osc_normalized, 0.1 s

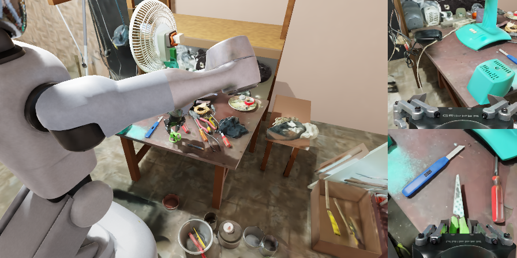R 470 -86 40, 20 31 -93, 84 -55 -1, 31. L 300 336 138, 79 -20 -58, -26 -96 -2, 103. Camera -199 -592 766, 66 38 -65, 50 -86 0

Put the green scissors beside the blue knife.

[-0.003, 0.029, -0.008, 0.004, 0.014, -0.110, 1.00, 0.000, 0.000, 0.000, 0.000, 0.000, 0.000, -1.00]
